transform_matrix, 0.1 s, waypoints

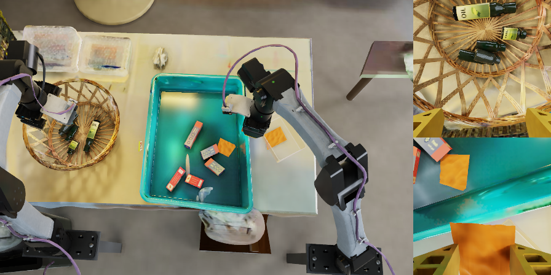R 355 -123 118, -6 13 -99, 97 -23 -8, 36. L 340 433 181, 5 4 -100, -96 28 -4, 63. Camera -7 -13 1116, 30 2 -95, 6 -100 0
right matrix: 0.235 0.970 -0.055 0.355 0.965 -0.226 0.129 -0.123 0.112 -0.084 -0.990 0.118; gripper: 0.036
left matrix: -0.279 -0.959 0.047 0.340 -0.959 0.280 0.035 0.433 -0.047 -0.035 -0.998 0.181; gripper: 0.063

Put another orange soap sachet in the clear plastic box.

right matrix: -0.026 0.996 -0.081 0.355 0.985 0.039 0.169 -0.138 0.171 -0.075 -0.982 0.118; gripper: 0.032
left matrix: -0.278 -0.960 0.043 0.340 -0.959 0.280 0.041 0.433 -0.051 -0.030 -0.998 0.182
